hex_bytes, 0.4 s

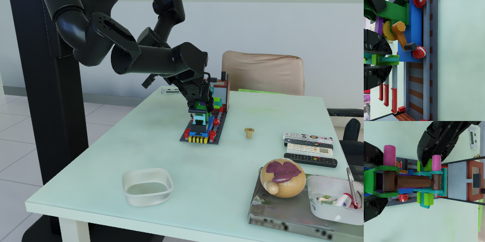R 75 437 1227, 16 71 69, 97 0 -23, 42. L 49 437 1343, 66 73 -15, 22 0 97, 18. Camera 556, 0 37 93, 100 0 0

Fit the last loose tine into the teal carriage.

7E78028008077ED7F974580680380380880E808AE4
